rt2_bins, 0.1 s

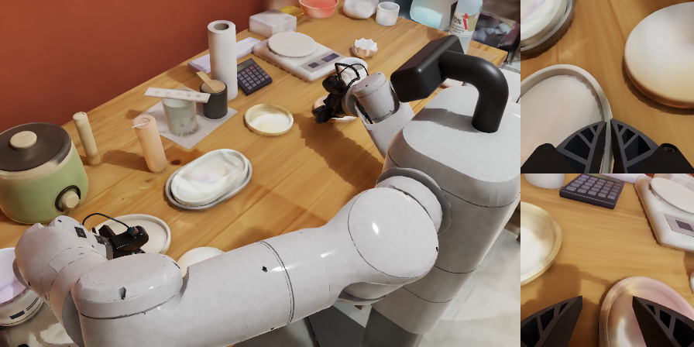R 447 -362 38, 76 -27 -59, -12 -95 27, 45. L 411 282 24, 9 -62 -78, -94 21 -27, 11. Camera -131 570 810, 47 -55 -69, -75 -66 1

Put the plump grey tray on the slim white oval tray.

0 128 128 128 128 128 128 129 128 128 133 128 128 128 255
